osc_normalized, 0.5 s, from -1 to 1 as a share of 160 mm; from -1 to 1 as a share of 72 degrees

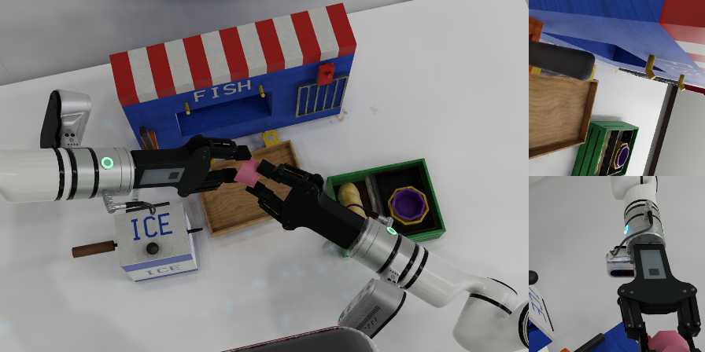R 374 18 207, 64 75 16, 29 -43 85, 30. L 398 51 215, 5 -89 -46, 31 -43 85, 36. Camera 99 70 1032, 32 -6 -95, -19 -98 0

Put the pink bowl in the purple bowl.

[0.001, 0.007, 0.011, 0.000, 0.001, 0.000, -0.46, -0.004, -0.008, 0.004, -0.003, -0.001, -0.005, 0.21]
